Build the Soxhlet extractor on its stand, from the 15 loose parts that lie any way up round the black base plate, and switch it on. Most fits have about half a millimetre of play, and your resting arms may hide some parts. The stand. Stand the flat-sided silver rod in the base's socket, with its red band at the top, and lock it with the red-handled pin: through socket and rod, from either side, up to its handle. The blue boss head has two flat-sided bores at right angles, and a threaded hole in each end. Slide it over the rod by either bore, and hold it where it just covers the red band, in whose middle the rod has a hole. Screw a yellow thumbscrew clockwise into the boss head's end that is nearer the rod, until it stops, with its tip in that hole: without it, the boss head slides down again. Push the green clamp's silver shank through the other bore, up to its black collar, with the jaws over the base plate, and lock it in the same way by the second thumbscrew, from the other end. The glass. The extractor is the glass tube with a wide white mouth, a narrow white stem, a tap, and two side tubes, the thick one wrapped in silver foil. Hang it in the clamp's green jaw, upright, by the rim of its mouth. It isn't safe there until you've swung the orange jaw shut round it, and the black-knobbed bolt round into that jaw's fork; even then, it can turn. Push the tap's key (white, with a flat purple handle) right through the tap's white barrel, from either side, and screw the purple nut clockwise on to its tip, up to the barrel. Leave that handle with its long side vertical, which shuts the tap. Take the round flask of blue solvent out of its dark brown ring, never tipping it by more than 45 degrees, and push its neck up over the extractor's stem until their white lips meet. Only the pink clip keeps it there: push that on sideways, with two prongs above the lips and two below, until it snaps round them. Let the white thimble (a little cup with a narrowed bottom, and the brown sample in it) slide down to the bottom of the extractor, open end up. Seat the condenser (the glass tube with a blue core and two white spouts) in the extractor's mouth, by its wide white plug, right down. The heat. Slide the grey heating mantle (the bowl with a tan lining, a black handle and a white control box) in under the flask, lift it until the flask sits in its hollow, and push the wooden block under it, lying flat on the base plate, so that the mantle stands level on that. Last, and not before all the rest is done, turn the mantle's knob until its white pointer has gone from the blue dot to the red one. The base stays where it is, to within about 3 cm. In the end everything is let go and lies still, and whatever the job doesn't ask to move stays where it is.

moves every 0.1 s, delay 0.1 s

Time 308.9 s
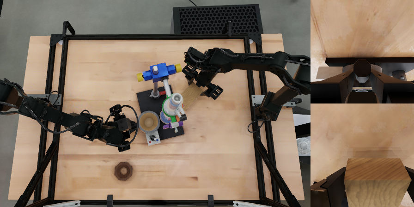C578 R543730316483596480573499432060 L477727275568571518474501597022

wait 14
L506501502
L512502502
L514503503
L513503503
L514501503
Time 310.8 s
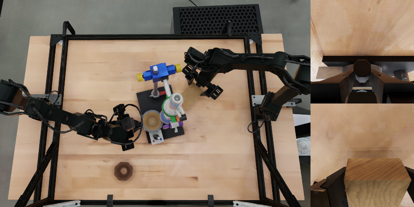C578 R543730316483596480573499432060 L482728276568571518474501597022

L513501503
L514500503
L514501504
L514500504
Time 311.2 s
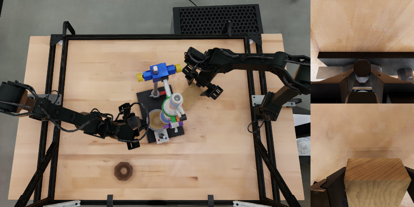C578 R543730316483596480573499432060 L488728278568571518474501597022

L513500503
L512500503
L511500502
L508501502
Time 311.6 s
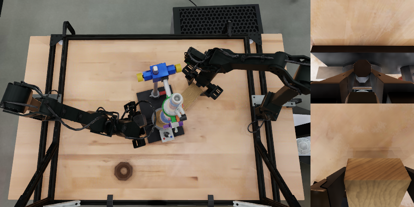C578 R543730316483596480573499432060 L492728279568571518474501597022

L509495502499500499490
L510492502
L508493502
L504491501
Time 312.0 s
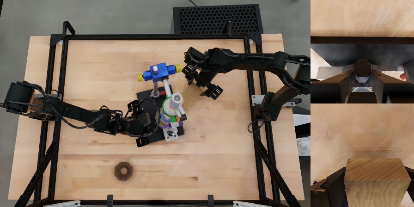C578 R543730316483596480573499432060 L496726280569570517474502596022

L500488500501500499490
L500488500
L500490500
L500492500
